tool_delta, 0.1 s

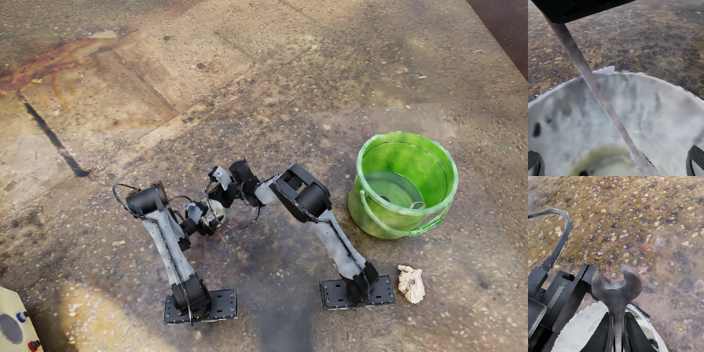R -213 1002 525, -87 47 11, 29 31 91, 8. L -218 1084 501, 64 30 71, 74 -2 -67, 88. Camera 1161, -2 86 52, 100 2 0

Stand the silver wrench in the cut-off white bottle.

R493502509501508496492 L500500500500500500493
